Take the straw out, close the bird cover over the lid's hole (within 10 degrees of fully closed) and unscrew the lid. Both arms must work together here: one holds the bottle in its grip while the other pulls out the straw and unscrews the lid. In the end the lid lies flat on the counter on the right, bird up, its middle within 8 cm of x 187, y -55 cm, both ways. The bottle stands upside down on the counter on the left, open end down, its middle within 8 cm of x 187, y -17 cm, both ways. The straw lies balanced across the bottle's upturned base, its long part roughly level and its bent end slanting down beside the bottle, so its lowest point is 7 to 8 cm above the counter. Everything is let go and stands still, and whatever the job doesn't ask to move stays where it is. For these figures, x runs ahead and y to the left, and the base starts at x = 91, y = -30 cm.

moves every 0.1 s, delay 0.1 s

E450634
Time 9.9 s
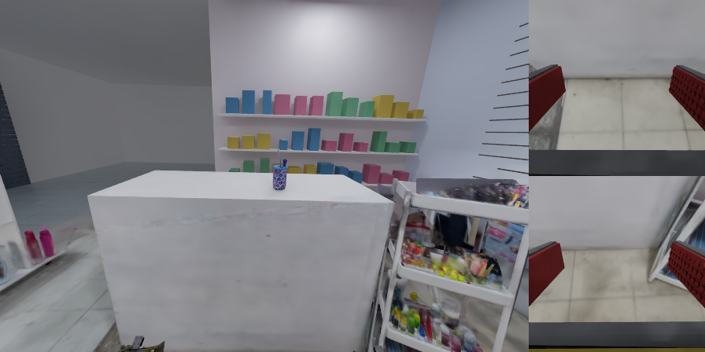C514 R608710382501568573600500499085e612650241 L399707384500567574600499501085e393650242 E500515

R503499501 L502499501 E450634
R502499501 L502499502 E482588
L501499502 E499524
hold
R502492500e501493500 L501492501e501493501
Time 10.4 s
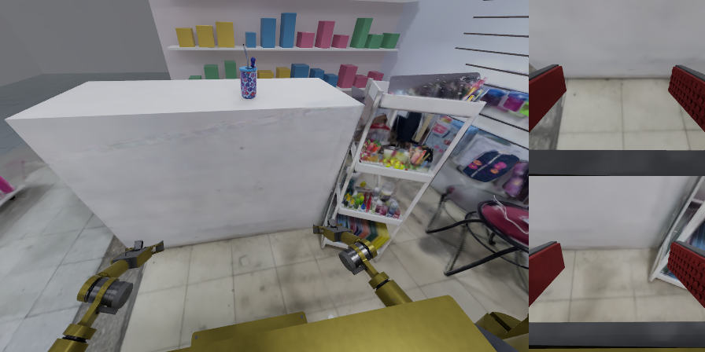C540 R584705392489568572599500515085e611645254 L377701360488567573599499517084e394644220 E490542

R501485500e500486500 L501485501e501486501
R501482500e500482500 L501482501e500482500
R500482500e500482500 L500483500e500482500
R500482501e500483500 L500483500e500483500
R501482501e500483500 L501482501e500483501
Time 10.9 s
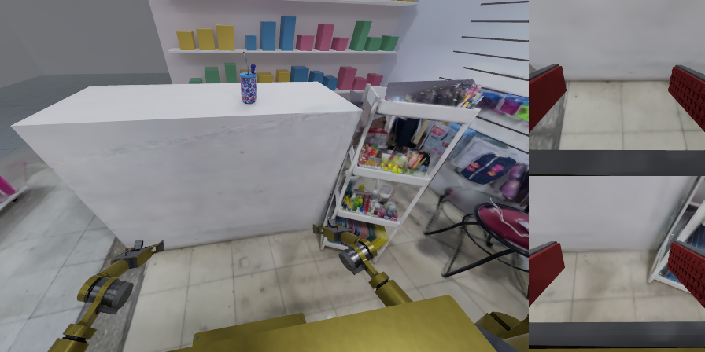C540 R584705393489568572599500515085e611645254 L377701361488567573599499517084e394644220 E490542

R501483500e500483500 L501482501e500483501
R500483500e500482500 L500482500e500482500
R500482500e500482500 L500482500e500482500
R501481500e500482500 L501482501e501482501
R501482500e500483500 L500482501e500483501
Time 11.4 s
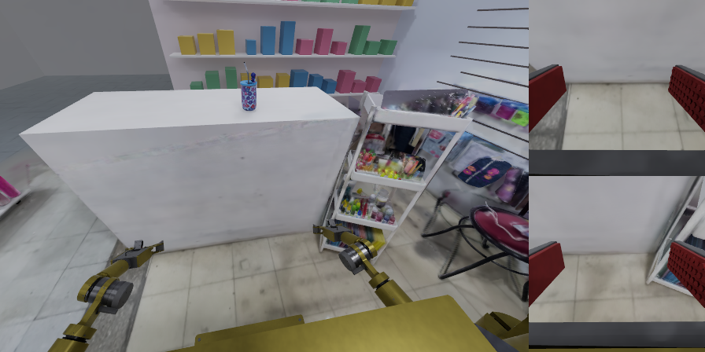C540 R584705392489569572599501515085e611645254 L377701361488567573599499517084e394644220 E490542

R500482501e500483500 L500482500e500483500
R500482501e500482500 L500483500e500482500
R501482500e500482500 L501483501e500482501
R501482500e500483500 L501482501e500483501
R500483500e500483500 L500482501e500483500
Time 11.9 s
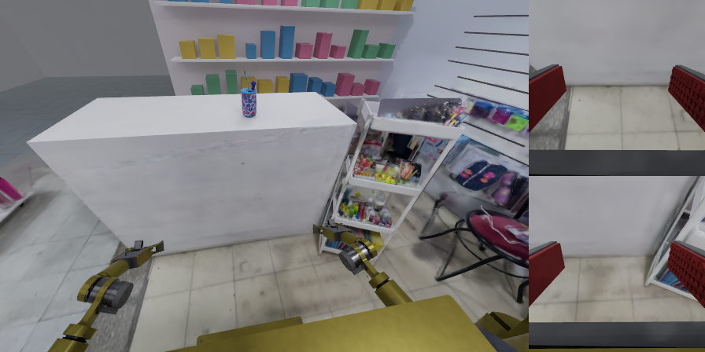C540 R584705392489568572599501515085e611645254 L377701361488567573599499517084e394644220 E490542

R500483500e500482500 L500482501e501482500
R500482500e500482500 L500482500e501482500
R501482500e500483500 L501482500e500483500
R501482501e500483500 L501483500e500483500
R500482501e500482501 L500483501e500482501
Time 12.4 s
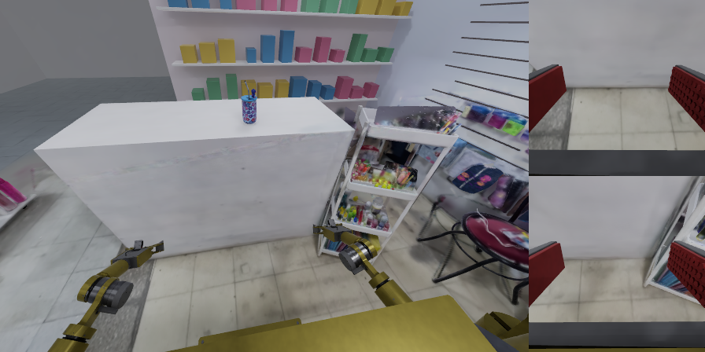C540 R584705392489569572599501515085e611645254 L377701361488567573599499517084e394644220 E490542

R500482500e500482500 L500482501e500482501
R500482500e500483500 L501482500e500483500
R500482500e500483500 L501482500e500483500
R501482500e500482500 L500483501e500482501
R501482500e500482500 L500483501e501482501
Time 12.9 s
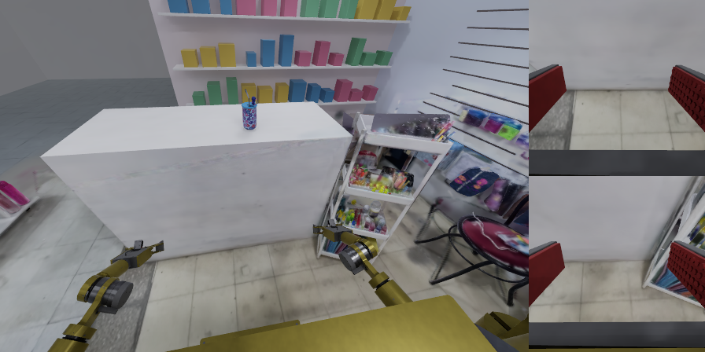C540 R584705392489569572599501515085e611645254 L377701361488567573599499517084e394644220 E490542

R500482501e500483500 L501482500e501483500
R500483501e499483500 L501482500e500483500
R500482500e500482500 L500482501e500482500
R501482500e500482500 L500482501e500482501
R501482500e500483500 L500482501e500483500
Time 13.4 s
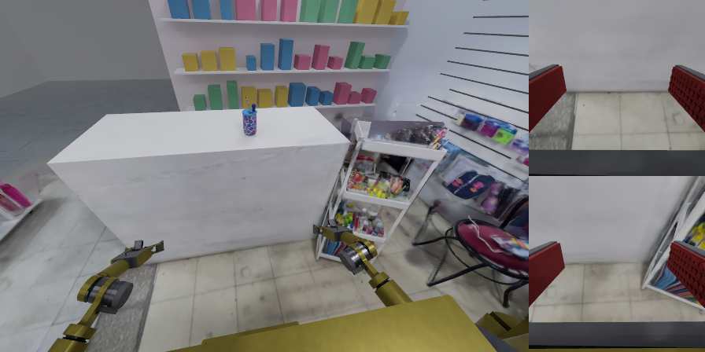C540 R584705392489569572599501515085e611645254 L377701361488567573599499517084e394644220 E490542

R500482500e500483500 L501482500e500483500
R500483500e500482500 L501482500e500482500
R501482500e500482500 L500483501e500482501
R501482500e500483500 L500483501e500483501
R500482501e500483500 L501482500e500483500
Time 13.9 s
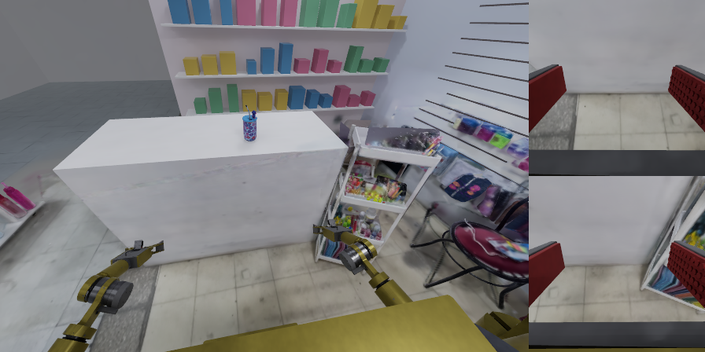C540 R584705392489568572599501515085e611645254 L377701360488567573599499517084e394644220 E490542

R500482501e500482500 L501482500e501482500
R500482500e500482500 L500482501e501482501
R501482500e500483500 L500482501e500483501
R501483500e500483500 L501482501e500483500
R500486500e500485500 L501486500e500485500
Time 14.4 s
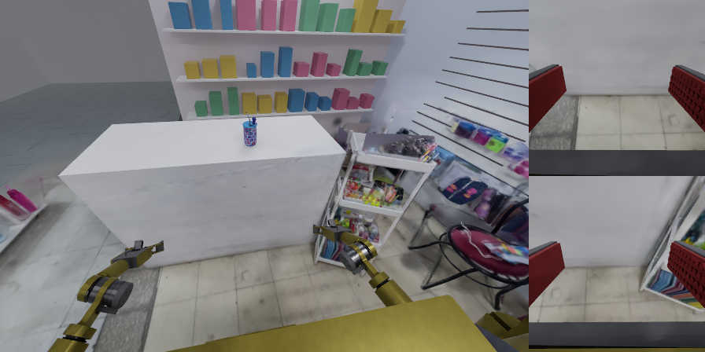C540 R584705392489569572599501515085e611645254 L377701360488567573599499517084e394645220 E490542

R500492500e500492500 L500493500e500492500
R501497500e500498500 L500498500e500498501
Re500500500 Le500500501
Re500500500 Le500500501
Re500500500 Le500500501
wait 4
R497493499501498500500 L507495500501501500500
R495486497501496501500 L515490500502503499500
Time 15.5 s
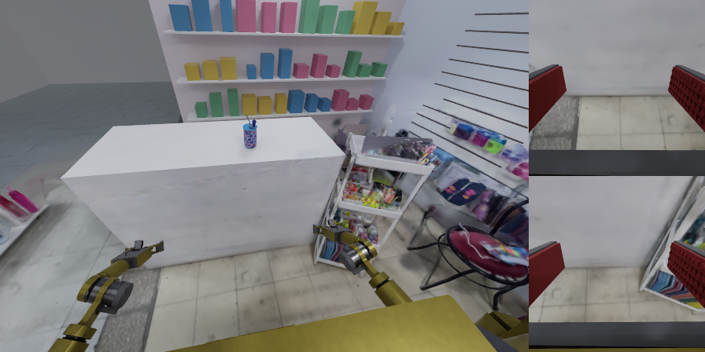C540 R584705392489569572599501515085e611645254 L377701361488567573599499517084e394644220 E490542

R492475494501493502500e541493503 L528482498504506499500
R489466491502491502500e554489506 L538476497506507499500
R486455489504487502500 L549470496507509498500
R483446487505485503500 L557465495508511497500
R483443486505484503500e564470516 L559464495509511497500
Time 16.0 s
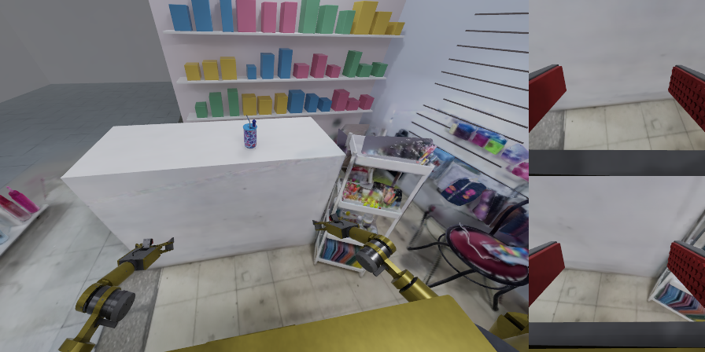C540 R577686388472564572595504532085e634637258 L397688359500559581600495503084e397644212 E490542

R482443485504484503500e628392575 L559465494508511498500
R482443484504484502500 L559465494508511498500
R481440476504479501500e590321601 L559464494509511497500
R483437467503476501500e559327574 L558465494508511497500
R489436464502476501500e535350542 L558465495508511498500
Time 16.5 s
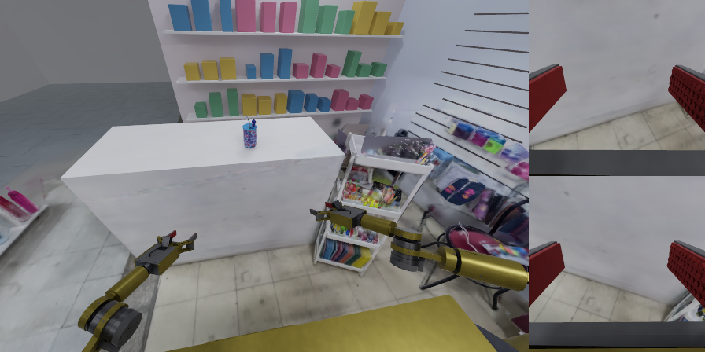C540 R566660386454554570586507551085e670605281 L426670357518545587598493483084e400644205 E490542

R493436467502478500500e520385514 L559463495509511498500
R491437475504480500500e511427494 L559464494508510497500e497501506
R488441486506483500500 L559464494508511497500e496491507
R485445488506484502500 L559464495509512499500
R484442486505485504500e503529480 L558463495508511498500
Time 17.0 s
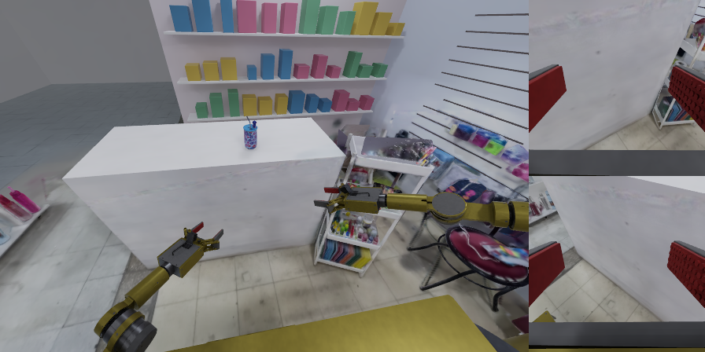C540 R556625372426547549558506581085e681563288 L461651353540529587591493460084e401645207 E490542

R483439487505485505500 L558463495508511497500
R482440488505485505500 L558463495509511498500
R481440488505485504500 L558463495509511498500
R484449490504488503500 L551467496507509498500
R487457492504490503500 L543471496506508498500
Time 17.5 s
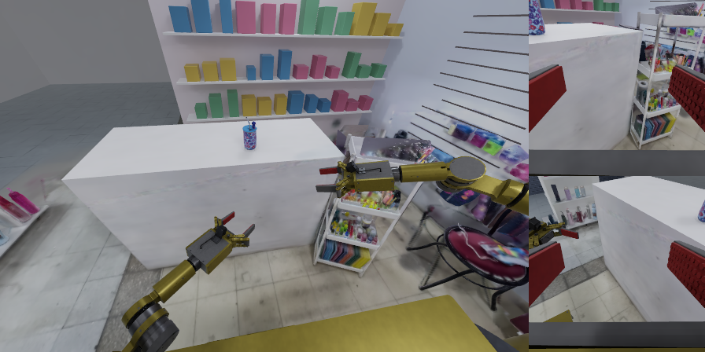C540 R546597363412538528532503595085e680572287 L492633350559514580581497441084e405646216 E490542

R491470494503493503500 L530480497505506499500e499500520
R494479497502496502500 L520487499503504499500e498500515
R497490498 L510494500
R499497500 L502499500
hold
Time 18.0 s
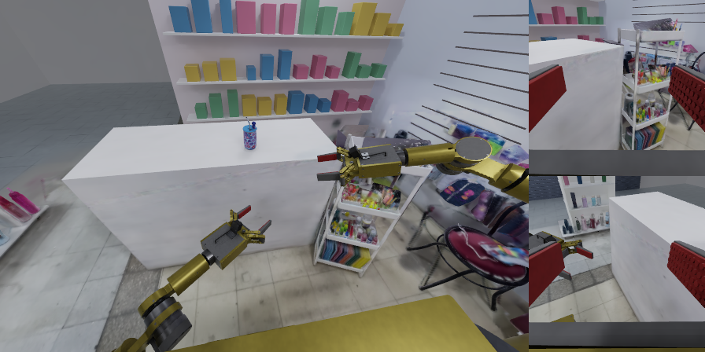C540 R543585361408534521523500597085e678572292 L504625349565508575576499435084e406646224 E490542

hold
B505501500
B510502500
B515502500
B518503500
B519503500
B519503500
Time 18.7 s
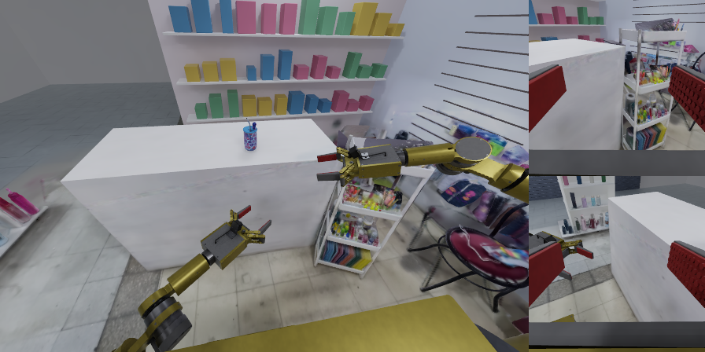C540 R543585361408534521523500597085e678572292 L504625349565507575576499435084e406646224 E490542

B519504500
B518504500
B518504500
B518504500
B519503500
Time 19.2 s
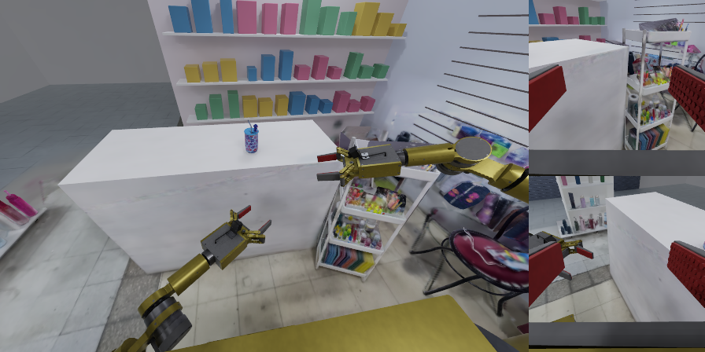C540 R543585361408534521523500597085e678572292 L504625349565507575576499435084e406646224 E490542

B519503500
B519503500
B519504500
B519504500
B519504500
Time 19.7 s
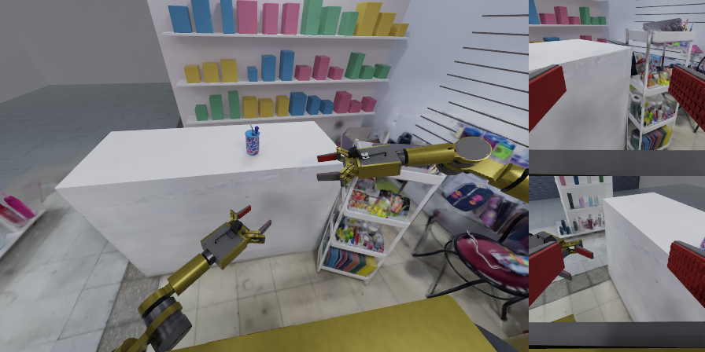C540 R543585361408534521523500597085e678572292 L504625349565507575576499435084e406646224 E490542

B519504500
B519503500
B519503500
B518503500
B518504500
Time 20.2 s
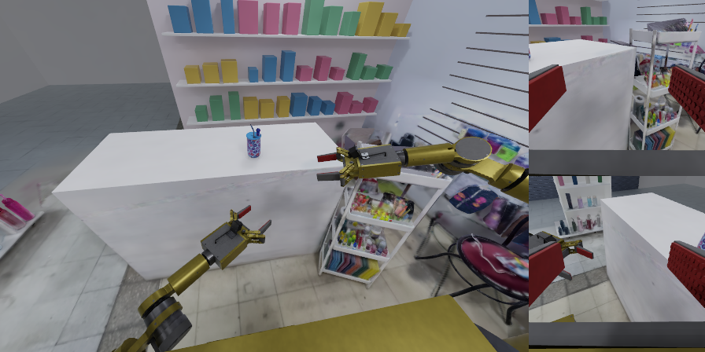C540 R543585361408534521523500597085e678572292 L504625349565507575576499435084e406646224 E490542

B518504500
B519504500
B519504500
B519503500
B519503500
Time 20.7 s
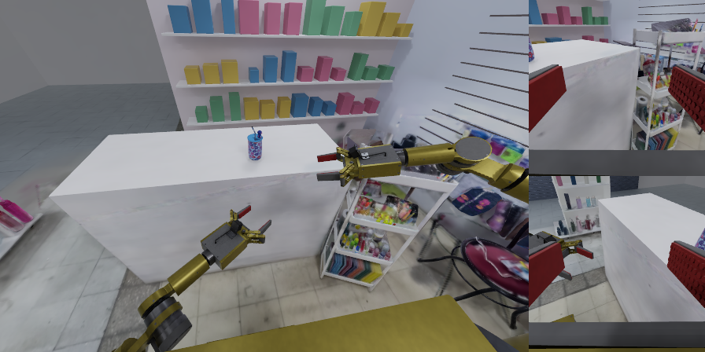C540 R543585361408534521523500597085e678572292 L504625349565507575576499435084e406646224 E490542

B519503500
B519504500
B519504500
B519504500
B519504500
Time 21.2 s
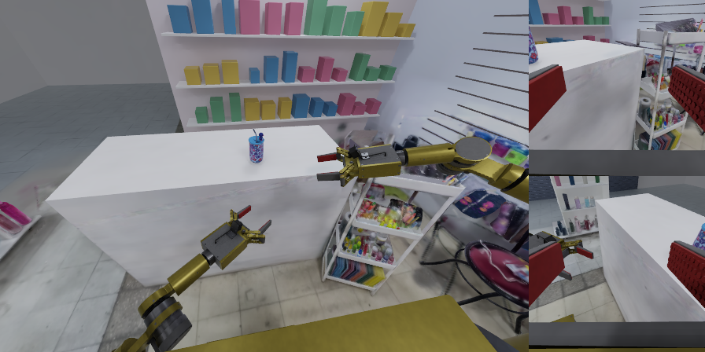C540 R543585361408534521523500597085e678572292 L504625349565507575576499435084e406646224 E490542

B519504500
B518503500
B518503500
B518503500
B519504500
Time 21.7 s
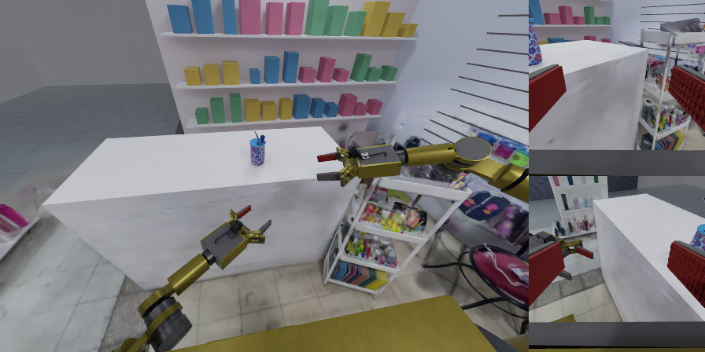C540 R543585361408534521523500597085e678572292 L504625349565507575576499435084e406646224 E490542

B519504500
B519504500
B519504500
B519504500
B519503500
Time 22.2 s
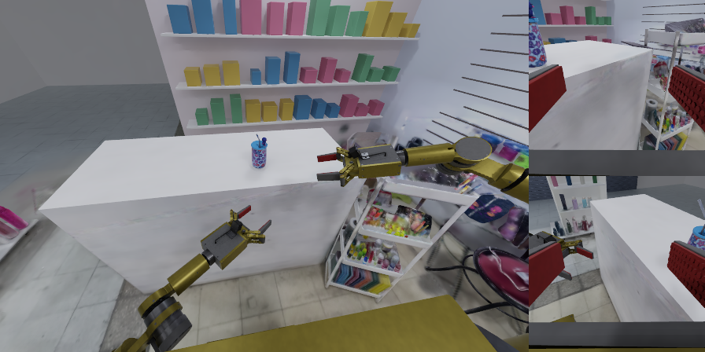C540 R543585361408534521523500597085e678572292 L504625349565507575576499435084e406646224 E490542

B519503500
B519503500
B518504500
B518504500
B518504500
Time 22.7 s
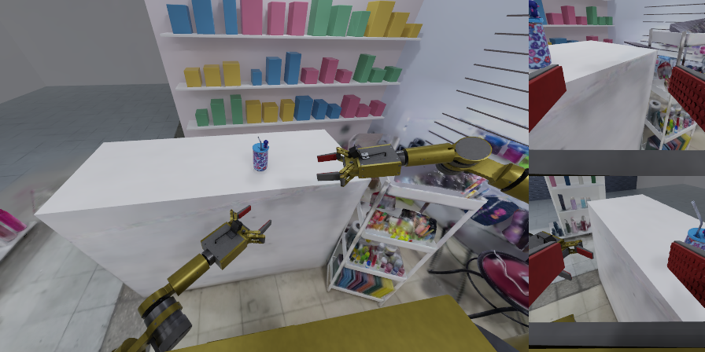C540 R543585361408534521523500597085e678572292 L504625349565507575576499435084e406646224 E490542

B519504500
B519503500
B519503500
B519503500
B519504500
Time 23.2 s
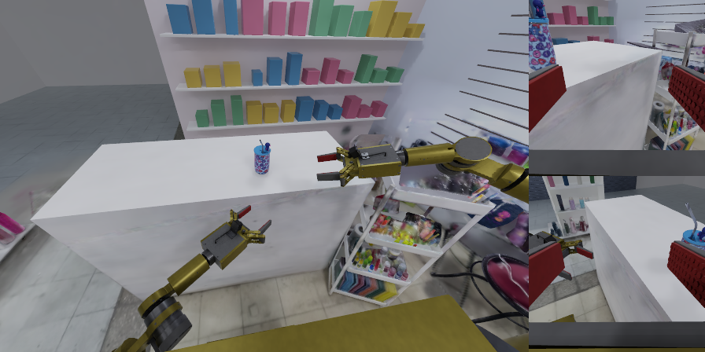C540 R543585361408534521523500597085e678572292 L504625349565507575576499435084e406646224 E490542

B519504500
B519504500
B519504500
B519504500
B519503500
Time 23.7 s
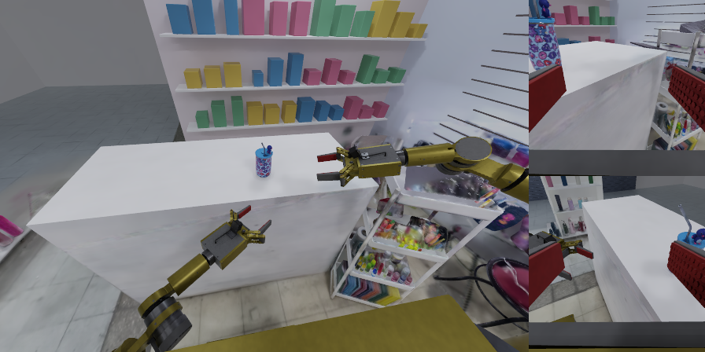C540 R543585361408534521523500597085e678572292 L504625349565507575576499435084e406646224 E490542

B518503500
B518503500
B518504500
B519504500
B519504500
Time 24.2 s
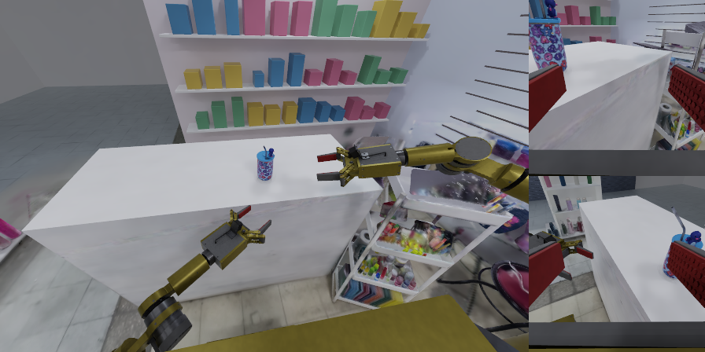C540 R543585361408534521523500597085e678572292 L504625349565507575576499435084e406646224 E490542

B519504500
B519503500
B519503500
B519503500
B519504500
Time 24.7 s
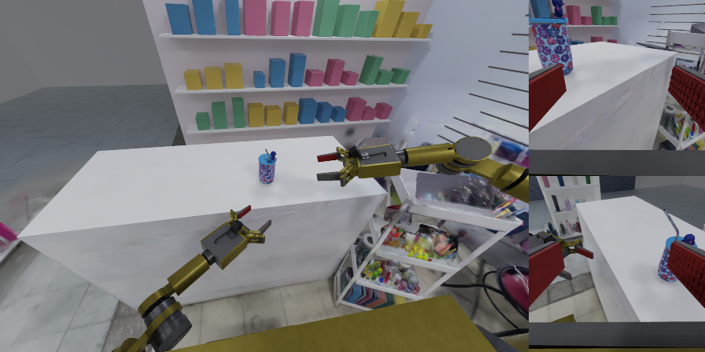C540 R543585361408534521523500597085e678572292 L504625349565507575576499435084e406646224 E490542

B519504500
B518504500
B518504500
B518504500
B519503500
